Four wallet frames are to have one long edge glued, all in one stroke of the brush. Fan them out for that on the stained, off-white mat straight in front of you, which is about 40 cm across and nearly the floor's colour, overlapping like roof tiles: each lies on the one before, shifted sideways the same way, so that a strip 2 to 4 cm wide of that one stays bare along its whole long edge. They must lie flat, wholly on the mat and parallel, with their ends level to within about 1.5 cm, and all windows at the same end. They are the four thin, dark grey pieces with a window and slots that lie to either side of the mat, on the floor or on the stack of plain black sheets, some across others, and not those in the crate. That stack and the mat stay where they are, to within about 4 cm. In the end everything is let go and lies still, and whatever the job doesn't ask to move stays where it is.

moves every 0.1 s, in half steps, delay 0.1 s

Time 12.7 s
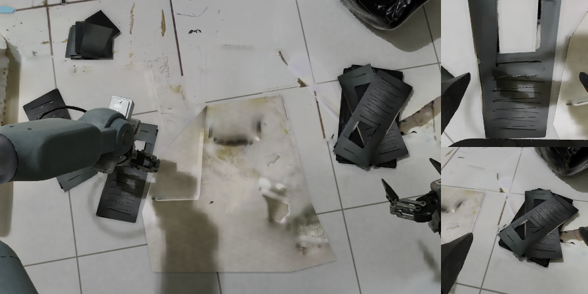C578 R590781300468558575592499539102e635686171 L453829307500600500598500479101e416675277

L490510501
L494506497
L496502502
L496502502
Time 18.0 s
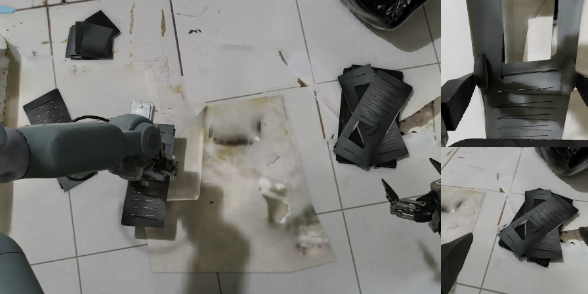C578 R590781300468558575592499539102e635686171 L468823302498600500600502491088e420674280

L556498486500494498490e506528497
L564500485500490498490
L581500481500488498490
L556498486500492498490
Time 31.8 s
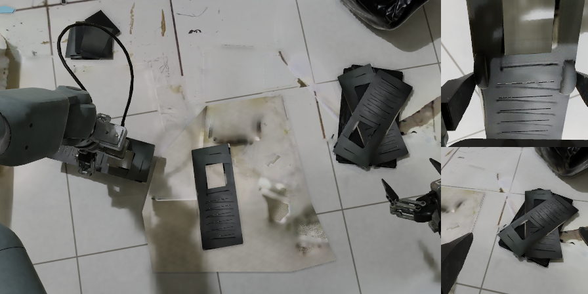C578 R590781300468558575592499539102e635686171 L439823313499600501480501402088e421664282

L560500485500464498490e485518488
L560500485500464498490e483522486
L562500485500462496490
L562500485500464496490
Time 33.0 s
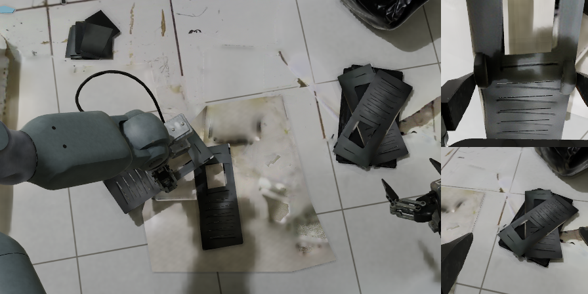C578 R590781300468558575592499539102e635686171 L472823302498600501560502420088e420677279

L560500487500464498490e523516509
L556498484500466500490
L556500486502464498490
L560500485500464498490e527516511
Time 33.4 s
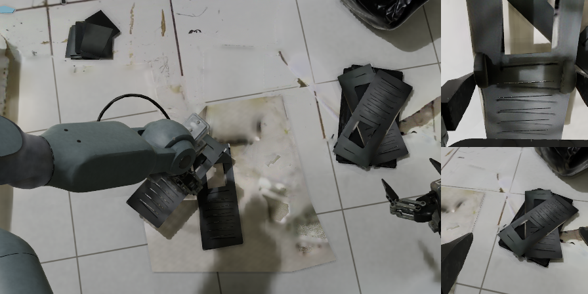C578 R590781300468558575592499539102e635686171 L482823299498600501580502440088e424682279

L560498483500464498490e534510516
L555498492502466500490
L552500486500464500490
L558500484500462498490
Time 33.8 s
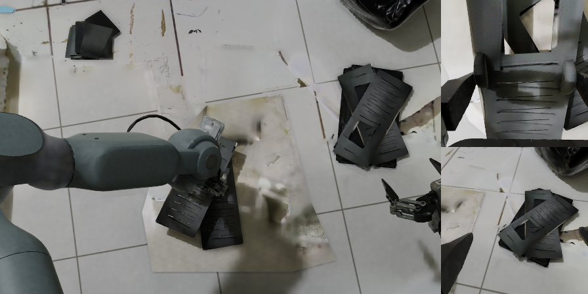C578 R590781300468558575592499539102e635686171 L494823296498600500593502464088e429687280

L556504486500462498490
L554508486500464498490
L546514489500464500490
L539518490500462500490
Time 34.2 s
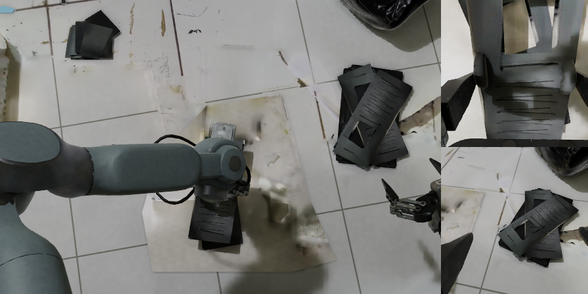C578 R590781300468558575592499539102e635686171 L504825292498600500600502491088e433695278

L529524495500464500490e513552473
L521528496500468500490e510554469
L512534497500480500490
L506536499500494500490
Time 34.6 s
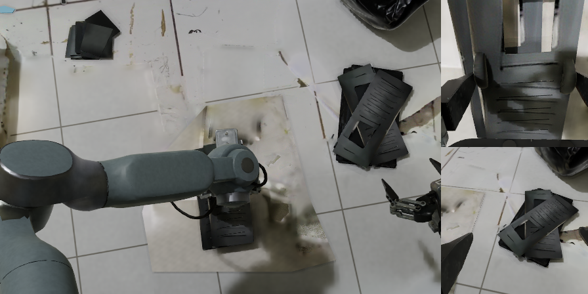C578 R590781300468558575592499539102e635686171 L509830291498600499599502512088e436703274

L502530504
L498522504
L500512502500500500514e501514490
L500504500500500500514e497510490
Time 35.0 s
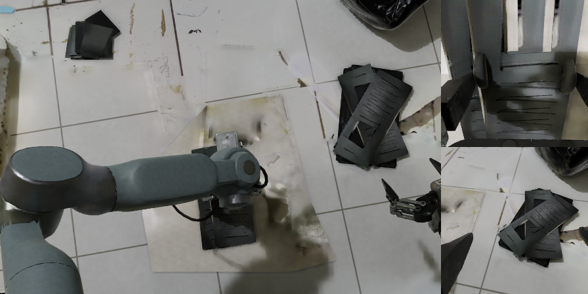C578 R590781300468558575592499539102e635686171 L509835291498600500599502512090e438706273

L500500500500498500511
hold
hold
hold
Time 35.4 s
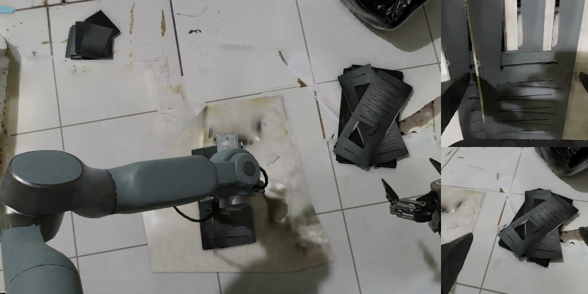C578 R590781300468558575592499539102e635686171 L509835291499600500599501512101e437706272

hold
L500484502
L500468502
L504434502
L506410501
L510438503e474488497
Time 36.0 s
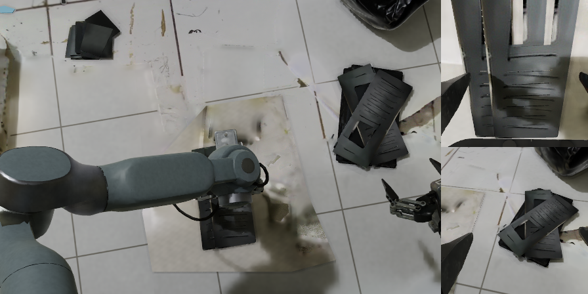C578 R590781300468558575592499539102e635686171 L508824291497600500599503513101e434704273

L510478501e491506491
L505500493
L502500496
hold
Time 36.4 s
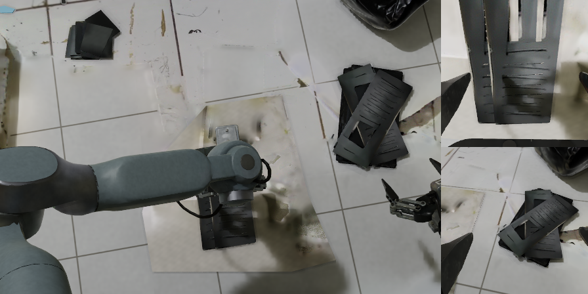C578 R590781300468558575592499539102e636687172 L509821292498600500599502513101e430702272

hold
R499514510489498495500 L472496495
R500528520477498489500 L443492491
R495516528481496492500 L438494495
R493514525483494492500 L442492493
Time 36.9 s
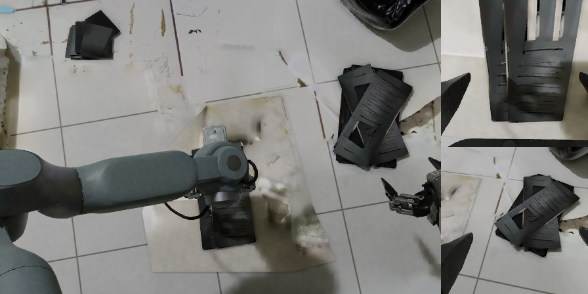C578 R591785302471569567592500540102e638689178 L500820291498600500599502513101e424700270

R495520524479494490500 L439490491
R495518526479494490500 L428492492e440488461
R495518528481492490500 L433490490e442488457
R497520526481492490500 L435488489
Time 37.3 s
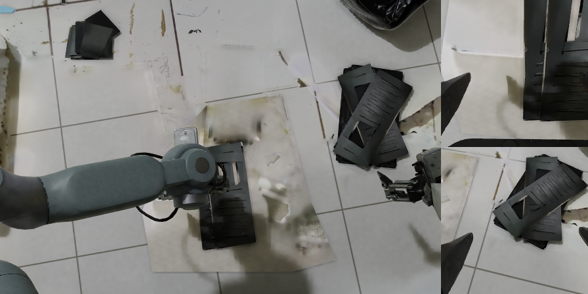C578 R590791306474581553590500544102e643692190 L486818289498600500599502513101e413696264

R499520524481492490500e536494595 L437486491
R497520524481490490500e538484605 L434484493
R501524522479486488500 L431484490
R499522522481488488500 L433486490e453478454
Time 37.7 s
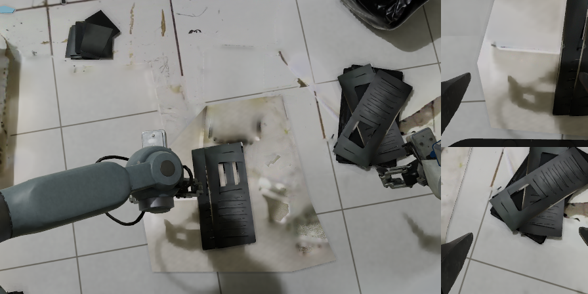C578 R590796309478590537586500551102e649690210 L473815287499600500599501513101e403690256

R501520526483488488500e533442637 L432484492e455478451
R505522523483484486500e522434641 L437480491
R510520521483482486500 L436478493
R507520523485480486500 L438472495
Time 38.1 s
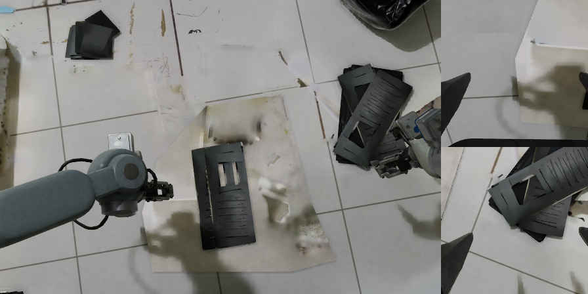C578 R589800312481595523581501559102e653681234 L459811285498600500599502513101e394684247

R509518525488480485500 L438468495500500498500
R507518523487480486500 L440468493
R505520527488474485500e465458613 L450458496
R509524531488468483500 L462444496
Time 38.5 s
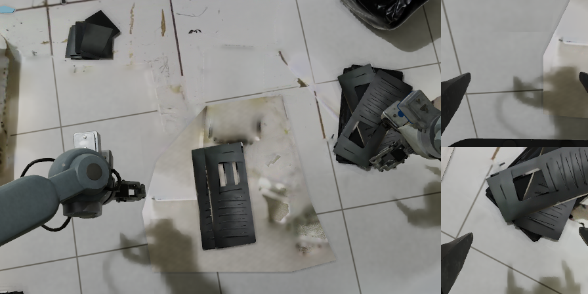C578 R589804315486598513572501569102e649675253 L448805284499600500599501513101e389678240

R508524533490466485500 L482462500
R513524532492466485500 L496486504
R511526527493464487500
R505526527495464489500
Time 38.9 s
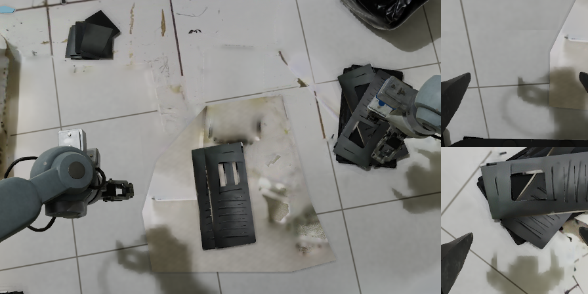C578 R589810320495600502549501587102e639671273 L444799284499600500599501513101e386673236

R505524525497464492500e455486557
R503522523499462494500e456484553
R509520523501462494500
R508522521500464496500
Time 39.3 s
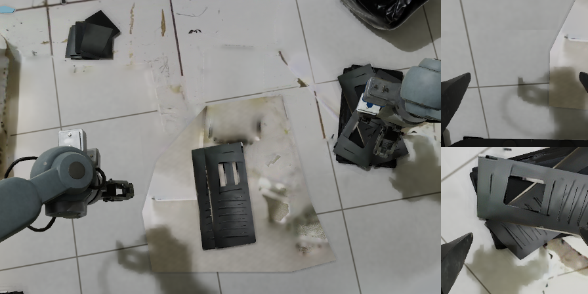C578 R589814324499600500527500596102e632670282 L444799284499600500599501513101e386673236

R506520519500462498500 Le501490510
R506518521500462498500 Le501488512
R506518519500464498500
R504518519500462500500
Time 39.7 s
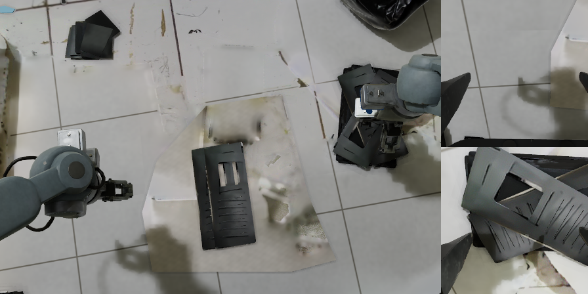C578 R589819328499600500495500600102e625670288 L444799284499600500599501512101e386672237

R504516517500462500500
R506516519500464498500
R504514517500462498500
R502514514500462498500
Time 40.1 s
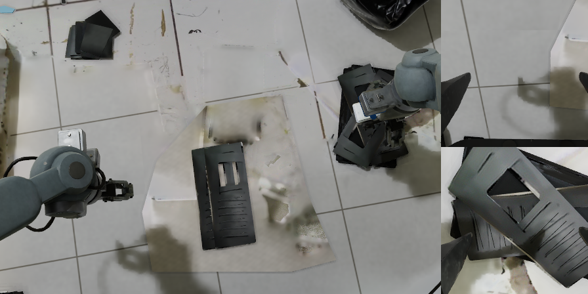C578 R590822331499600500466500594102e620671292 L444799284499600500599501513101e386672237

R505514513500462498500
R502512514500462498500 Le503490512
R504510515500464498500 Le503488512
R502510514500464500500e487510505
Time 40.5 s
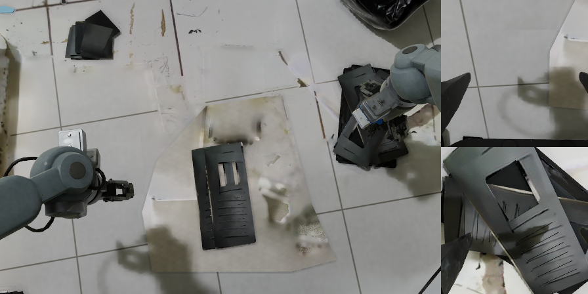C578 R590825333500600499444500583102e616672294 L444799284499600500599501513101e386671238

R503506508500478500500e496508500
R501508506500480500500
R497508508500466500500
R501508508500462500500
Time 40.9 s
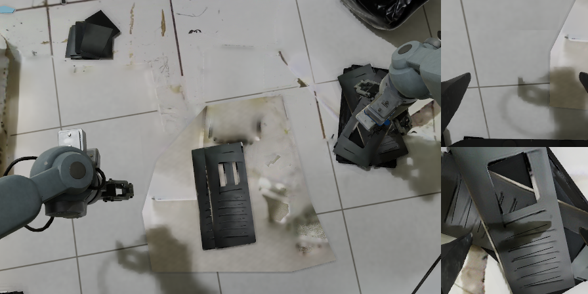C578 R590826336500600500425500566102e613673296 L444799284499600500599501512101e386671239

R503506508500462500500
R503502508500480498500
R502500504
hold
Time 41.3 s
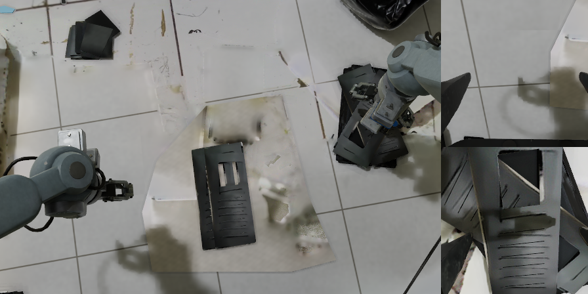C578 R590827337500600499416500554102e610674297 L444799284499600500599501513101e386670239

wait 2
R502504498
R502510496
R500510496
R501512492
R501514494
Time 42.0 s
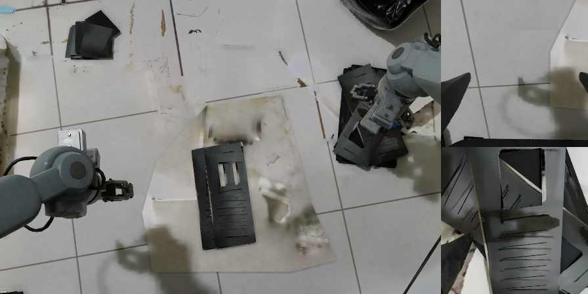C578 R591829336500600500416500554102e610675297 L444799284499600500599501513101e386670239

R501514494
R500514496
R500514496
R500512496
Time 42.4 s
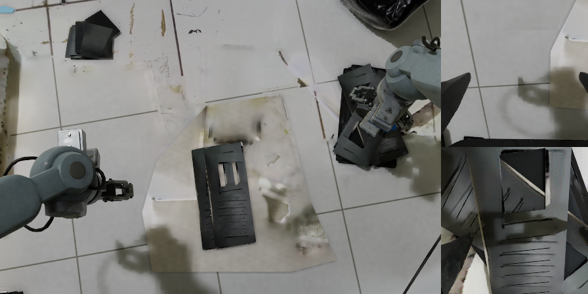C578 R591831336500600500416501554102e609676297 L444799284499600500599501513101e386670239

R500512498
R498510500
R498510498
R496510498
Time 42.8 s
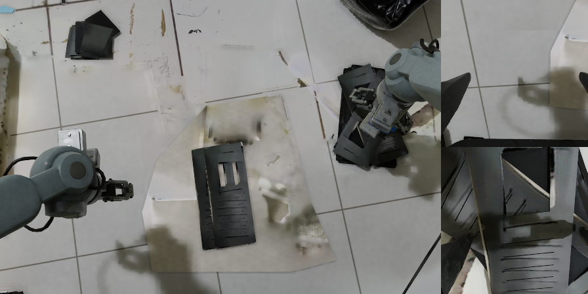C578 R591833335501600500416501554102e608678297 L444799284499600500599501513101e386670239

R498512498
R496510500
R498510500
R500500500
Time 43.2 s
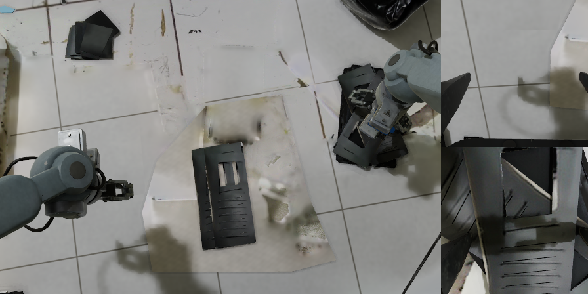C578 R591834335501600499416501554102e608679296 L444799284499600500599501513101e386670239

R500500500
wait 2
R500500500500500500485
R500498500500500500486
R500498498500500500477
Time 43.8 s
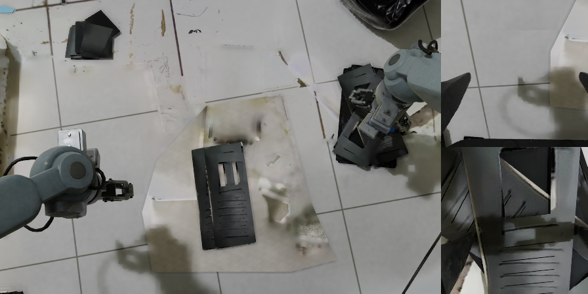C578 R591834336500600499416500554097e607679296 L444799284499600500599501513101e386670239

R504500496500500500482
R507502495500500498487
R509504493498500498490
R509492493498500498490
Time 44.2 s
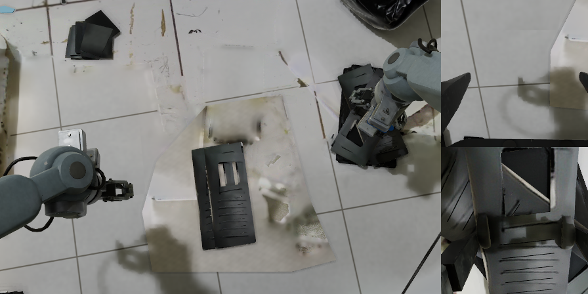C578 R590833336500600500416500554087e608678297 L444799284499600500599501513101e386670239

R509480493498500498490
R507456495
R502438502
R498460502
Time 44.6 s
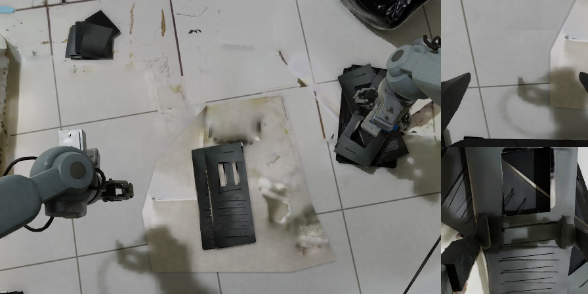C578 R591827335501600499416501554087e610674297 L444799284499600500599501513101e386670239

R496488500
R501500494
hold
hold
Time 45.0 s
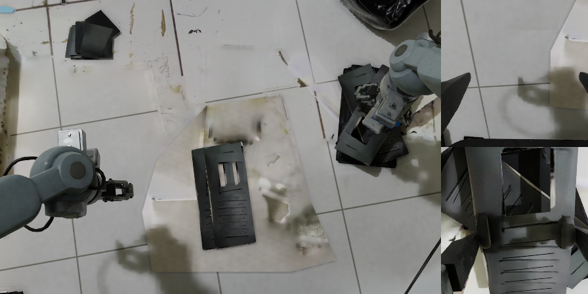C578 R591824335500600499416501553087e612670297 L444799284499600500599501513101e386670239

hold
hold
hold
R481484488500516500490
R463468476500534500490
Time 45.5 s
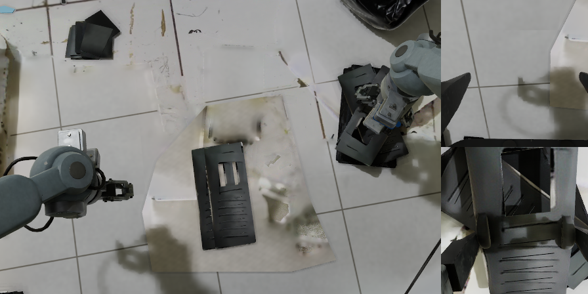C578 R591823334502600499418502558087e613670296 L444799284499600500599501513101e386670239

R437472467500536504490
R428484464500534504490
R451494472500522502490
R451496470500522502490
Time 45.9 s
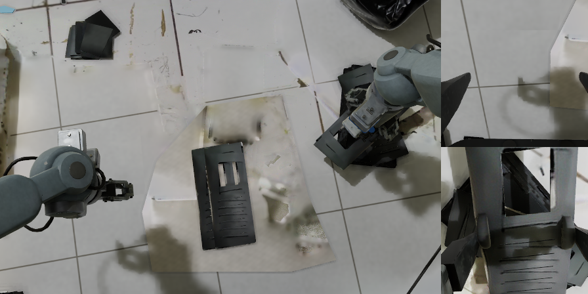C578 R580819329501600499434501575087e615668295 L444799284499600500599501513101e386670239

R444500463500534500490
R453502469498520502490e507518491
R453502470500520504490e509522489
R447500468500534502490
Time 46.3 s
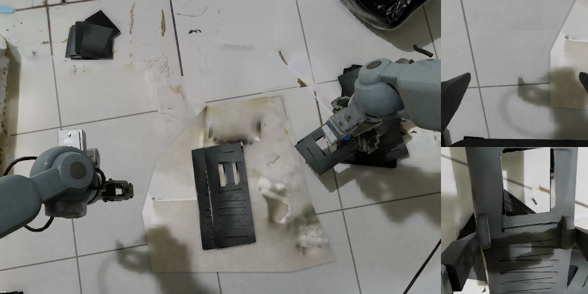C578 R573819324501600500451500587087e616671294 L444799284499600500599501513101e386670239

R433502456498536502490
R432502460500536502490
R434500462500536504490
R436500463500536504490
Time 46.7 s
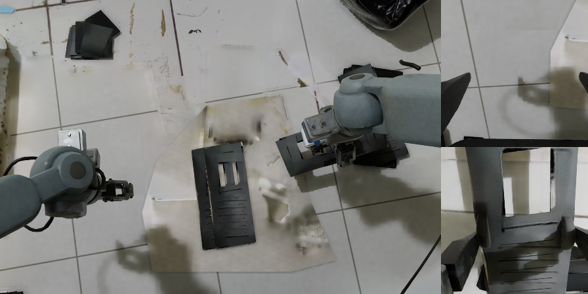C578 R561819316501600500477501597087e615676293 L444799284499600500599501513101e386670239

R440500465500538502490
R442502463500538502490
R444502465500536502490
R459498475500534498490
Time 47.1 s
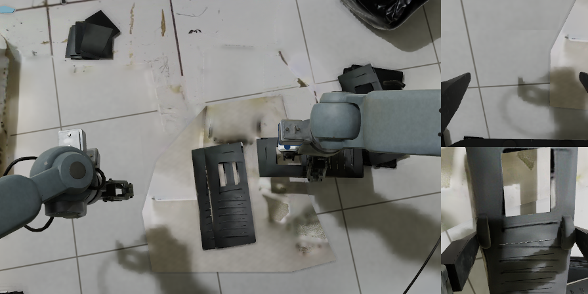C578 R550819309499600499504501600087e612678294 L444799284499600500599501513101e386670239

R465500476500536498490
R461500475502534498490e462498516
R459500473500534500490e473508509
R459498475500534500490
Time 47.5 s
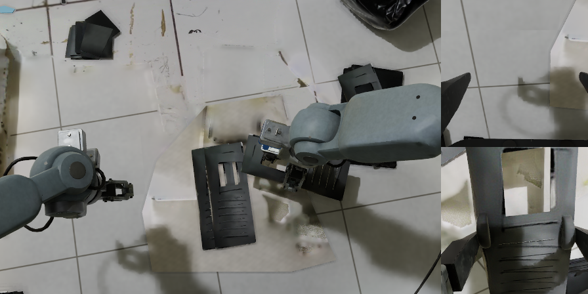C578 R542819305500600500532500595087e604677299 L444799284499600500599501513101e386670239

R460500477500536500490
R457500471500538502490
R459502475500538502490e475512505
R461502475498538502490e468502513
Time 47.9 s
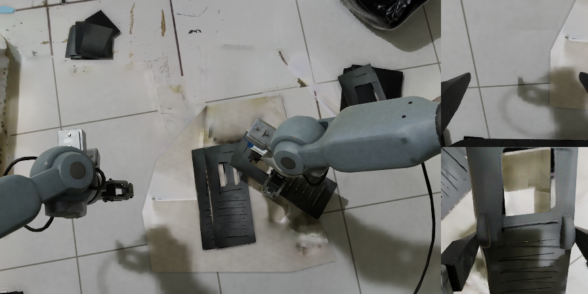C578 R533819299499600499561501579087e602683298 L444799284499600500599501513101e386670239

R470500484502534500490
R474500485502536500490
R468502476498538502490e486518498
R468502480498538502490e484518498
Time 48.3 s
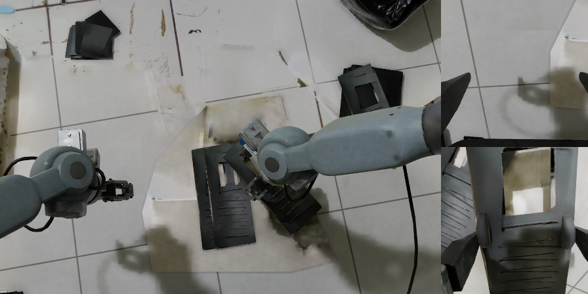C578 R528819296499600500580500559087e599685298 L444799284499600500599501513101e386670239

R474500485500536500490
R479502486500534500490
R481502488500522500490
R483502490500520500490
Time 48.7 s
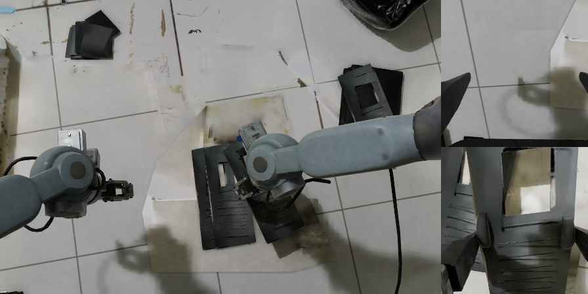C578 R524819295500600501592500540087e597689297 L444799284499600500599501513101e386670239

R483500490500524502490
R485502490498524502490
R487502490498530500490
R489504493500536500490e508536479
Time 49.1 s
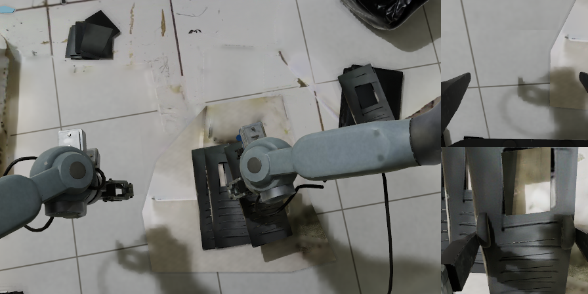C578 R522820293500600501598500521087e597692295 L444799284499600500599501513101e386670239

R489504493500522502490e508528481
R495504491498508502490
hold
hold
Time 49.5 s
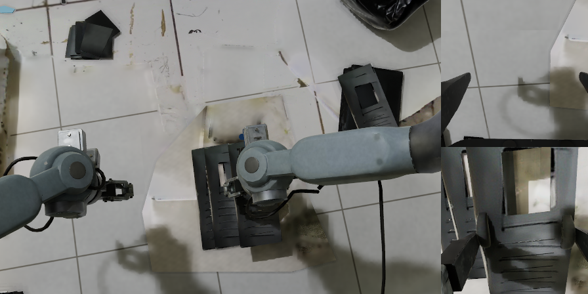C578 R521820293499600501599501512087e597696293 L444799284499600500599501513101e386670239

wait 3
R481514506
R460528512
R463542508
R481552506
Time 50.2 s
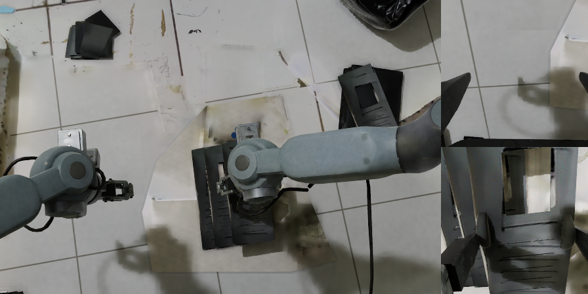C578 R515825294499600500599501511087e593699293 L444799284499600500599501513101e386670239

R498548502
R500536498e490530483
R500526498e496526483
R498520498
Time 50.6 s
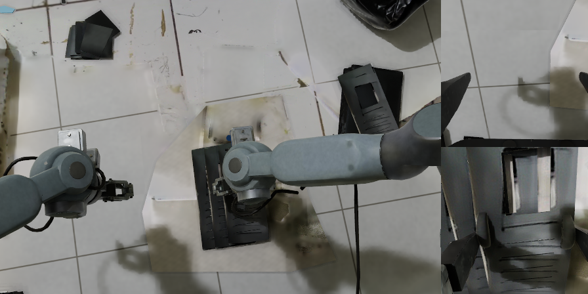C578 R515833294500600500599500511087e590704291 L444799284499600500599501513101e386670239

R496510500500498500515
R494502499500498500515
R494500499500498500512
hold
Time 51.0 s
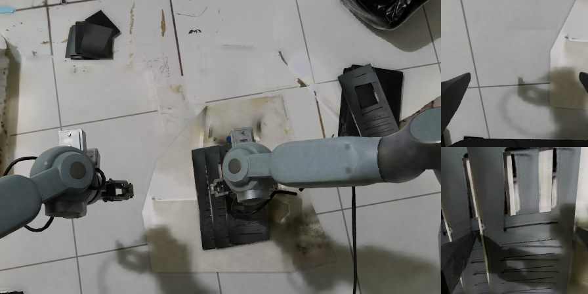C578 R515834295500600500599500511100e589705290 L444799284499600500599501513101e386670239

hold
hold
hold
R500484500
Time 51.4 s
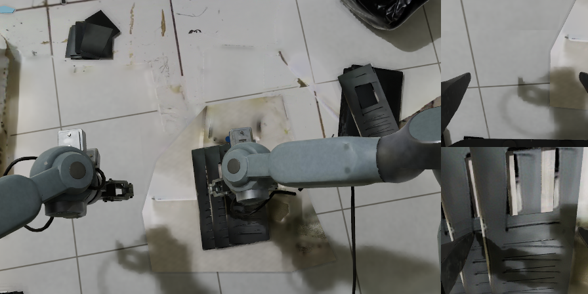C578 R514834294500600500599500511100e589704290 L444799284499600500599501513101e386670239

R500468500
R500434502
R498410504e542476505
R493438505e528488499
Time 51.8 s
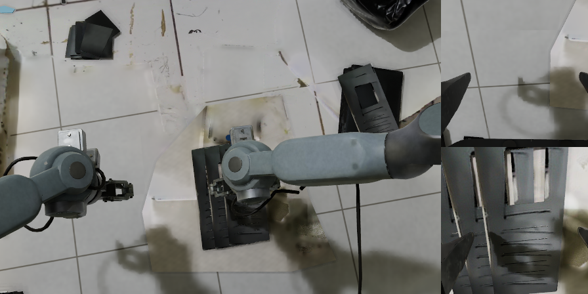C578 R516823294501600500599499512100e592702291 L444799284499600500599501513101e386670239

R490478499
hold
hold
hold
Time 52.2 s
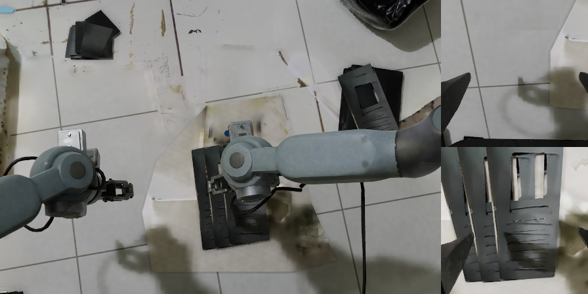C578 R514820294500600500599500512100e596700291 L444799284499600500599501513101e386670239

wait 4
R526502517
R550504534
R562506543502498498500
R560504541
R560504539500496500500
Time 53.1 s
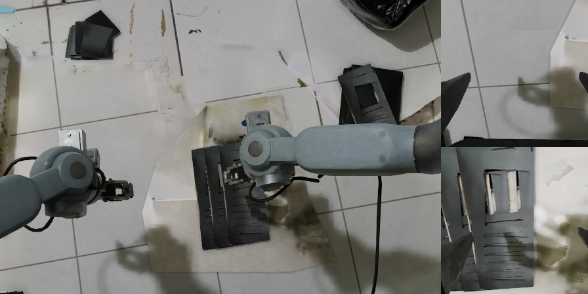C578 R525821301499600500599501513100e602698290 L444799284499600500599501513101e386670239

R558506539e540492484
R558506539e538496482
R556506535500498500500
R551504532
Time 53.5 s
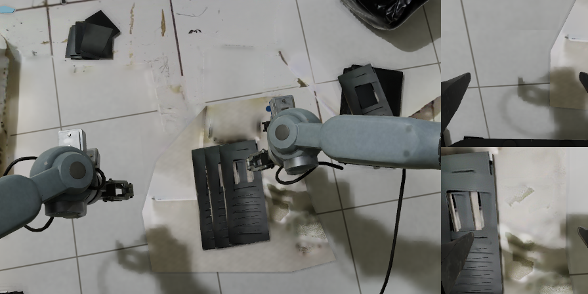C578 R537822308500600500599500515100e610695288 L444799284499600500599501513101e386670239

R550504536
R556506539500496500500
R550504534
R550504534
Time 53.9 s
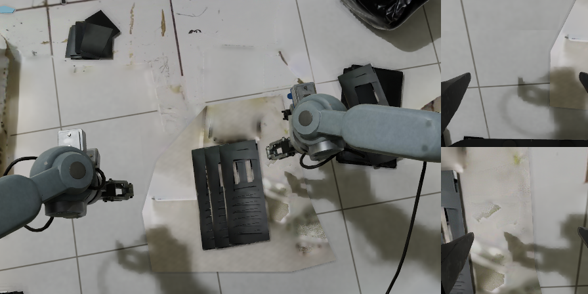C578 R547823315500600500599500517100e614692287 L444799284499600500599501513101e386670239

R554506536500496500500
R549504530
R547504530
R549506532500496500500
